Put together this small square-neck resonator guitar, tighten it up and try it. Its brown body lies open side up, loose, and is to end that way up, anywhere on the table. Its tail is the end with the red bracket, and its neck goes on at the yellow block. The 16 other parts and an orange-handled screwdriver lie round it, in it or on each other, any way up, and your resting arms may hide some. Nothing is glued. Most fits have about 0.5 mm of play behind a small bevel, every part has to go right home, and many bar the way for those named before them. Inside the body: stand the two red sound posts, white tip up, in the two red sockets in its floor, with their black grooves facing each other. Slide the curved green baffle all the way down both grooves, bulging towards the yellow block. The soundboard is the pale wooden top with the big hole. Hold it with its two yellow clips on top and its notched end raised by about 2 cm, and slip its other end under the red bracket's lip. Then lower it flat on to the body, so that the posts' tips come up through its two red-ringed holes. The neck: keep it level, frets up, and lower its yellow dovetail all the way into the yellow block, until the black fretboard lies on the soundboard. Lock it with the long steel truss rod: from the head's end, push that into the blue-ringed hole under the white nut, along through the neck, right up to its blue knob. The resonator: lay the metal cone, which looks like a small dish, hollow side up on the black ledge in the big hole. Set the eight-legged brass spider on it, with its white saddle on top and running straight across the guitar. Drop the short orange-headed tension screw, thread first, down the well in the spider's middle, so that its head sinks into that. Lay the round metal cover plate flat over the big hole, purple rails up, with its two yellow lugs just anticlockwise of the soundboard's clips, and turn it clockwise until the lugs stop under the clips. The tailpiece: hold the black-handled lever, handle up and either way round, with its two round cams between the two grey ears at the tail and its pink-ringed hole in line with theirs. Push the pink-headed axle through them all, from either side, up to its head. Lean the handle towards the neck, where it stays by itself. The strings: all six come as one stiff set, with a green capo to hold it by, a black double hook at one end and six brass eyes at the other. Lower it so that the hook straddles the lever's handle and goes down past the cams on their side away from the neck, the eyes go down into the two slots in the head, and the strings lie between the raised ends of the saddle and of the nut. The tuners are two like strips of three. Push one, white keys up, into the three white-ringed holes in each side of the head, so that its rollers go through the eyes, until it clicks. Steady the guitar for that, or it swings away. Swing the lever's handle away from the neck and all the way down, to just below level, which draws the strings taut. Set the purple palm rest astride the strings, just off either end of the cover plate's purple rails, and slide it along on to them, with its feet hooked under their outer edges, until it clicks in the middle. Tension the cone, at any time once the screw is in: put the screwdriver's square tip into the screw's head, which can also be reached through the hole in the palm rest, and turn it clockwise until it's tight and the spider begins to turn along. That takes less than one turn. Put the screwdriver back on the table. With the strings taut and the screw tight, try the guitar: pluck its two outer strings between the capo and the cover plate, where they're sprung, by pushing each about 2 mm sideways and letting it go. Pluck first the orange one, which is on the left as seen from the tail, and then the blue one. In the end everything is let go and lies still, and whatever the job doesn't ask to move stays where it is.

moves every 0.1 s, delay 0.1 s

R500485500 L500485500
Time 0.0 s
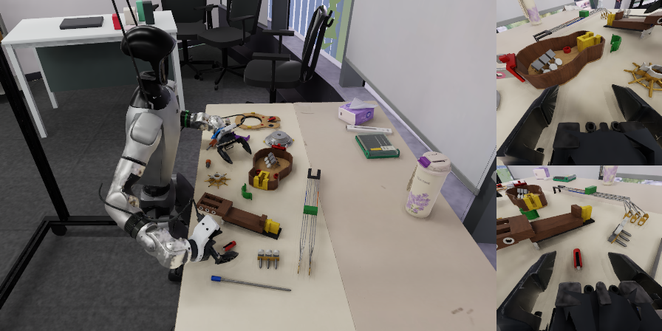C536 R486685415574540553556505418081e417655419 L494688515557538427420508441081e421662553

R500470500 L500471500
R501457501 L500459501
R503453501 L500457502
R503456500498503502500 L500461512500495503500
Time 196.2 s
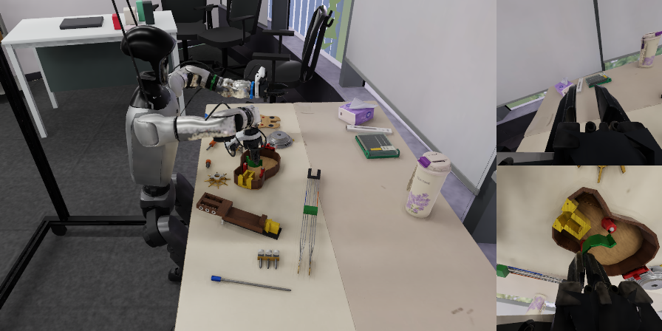C536 R506677492516598491481512598004e483618458 L536642565600500497497526403027e446629570

L487509519500489506500
L484510520500488507500
L490506513500492504500
L491505510500493504500
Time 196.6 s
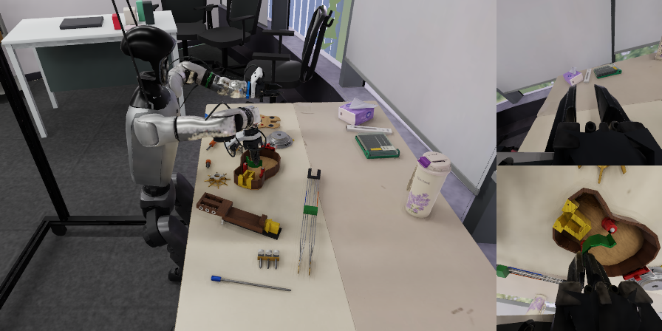C536 R505677492515598491482512598004e483618458 L532645570599506508507526404027e443626571

L491506510501494504500
L490507511501494504500
L491506509501494503500
L492505509501495503500
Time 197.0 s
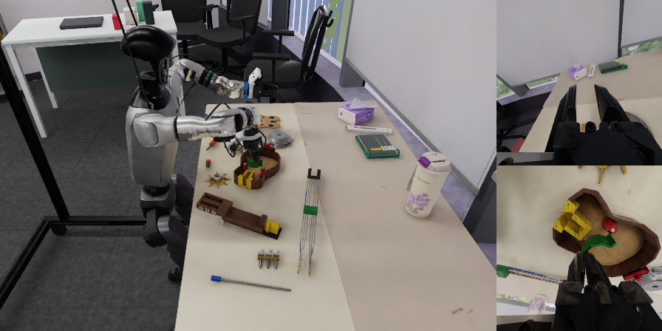C536 R505677492515598491482512598004e483618458 L529647573598510515512527405027e441624571

L493505508501495503500
L493505508501495503500
L492505508501495503500
L494503507501497503500
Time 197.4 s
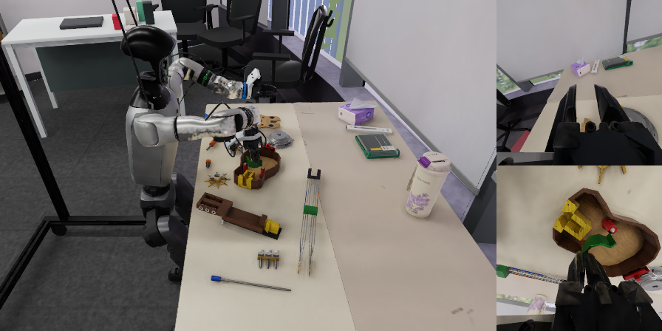C536 R505677492515598491482512598004e483618458 L527649575597513520515529405027e441623571

L496502505
L498501504
L499501503
L499501503
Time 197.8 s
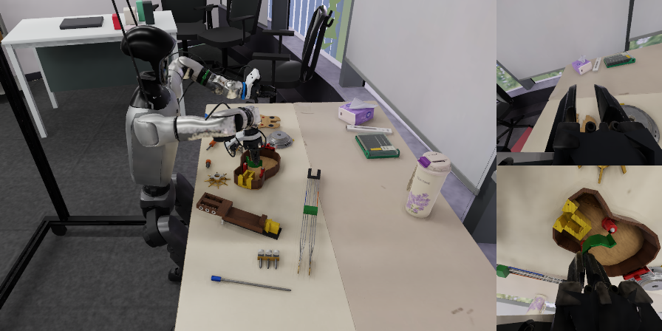C536 R505677492515598491482512598004e483618458 L527649575597514520515529406027e440622571

L498500503
L499500502
hold
hold
hold
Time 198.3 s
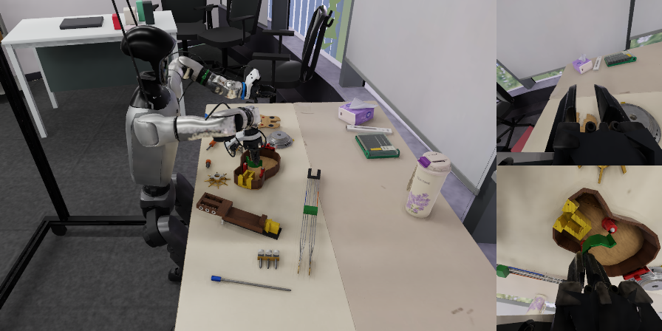C536 R505677492515598491482512598004e483618457 L526649576597514521516529406027e440622571

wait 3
R500503501502501500497
R500506501503501501497
R500507501503501501497
R501505499
R501502498
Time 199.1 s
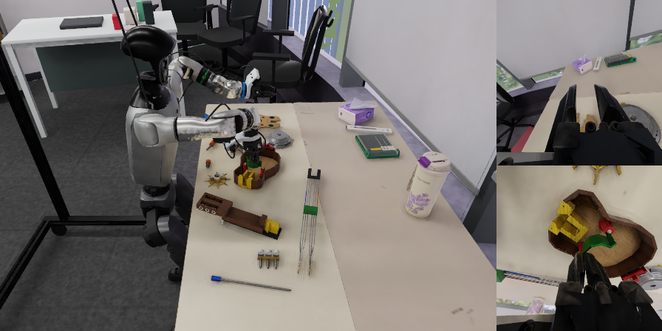C536 R505679493514599494482509598004e483619457 L526649576597514521516529406027e440622571

R501501497
R501502498
R501502498
hold
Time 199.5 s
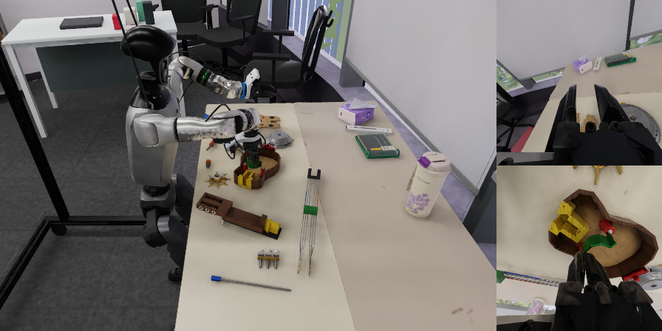C536 R505679493514599494482509598004e483619457 L526649576597514521516529406027e440622571

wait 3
R500500501
R500501501
hold
hold
